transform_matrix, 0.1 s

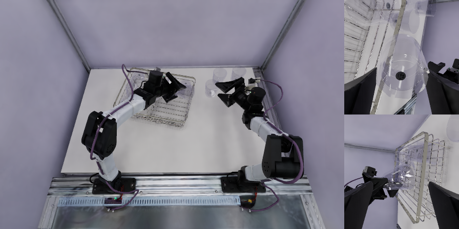R 406 -210 217, 86 50 -14, 1 -30 -96, 89. L 423 -13 188, 63 -59 -50, 12 -56 82, 69. Camera -163 16 948, 51 1 -86, -1 -100 -2
right matrix: 0.516 0.014 0.856 0.406 -0.816 -0.295 0.497 -0.210 0.259 -0.955 -0.141 0.217; gripper: 0.089
left matrix: 0.764 0.124 0.633 0.423 0.579 -0.564 -0.588 -0.013 0.284 0.816 -0.503 0.188; gripper: 0.069

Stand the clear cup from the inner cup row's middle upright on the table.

right matrix: 0.581 -0.017 0.813 0.376 -0.814 0.006 0.582 -0.190 -0.015 -1.000 -0.011 0.265; gripper: 0.090
left matrix: 0.682 0.048 0.730 0.431 0.727 -0.157 -0.669 -0.074 0.083 0.986 -0.142 0.265; gripper: 0.052
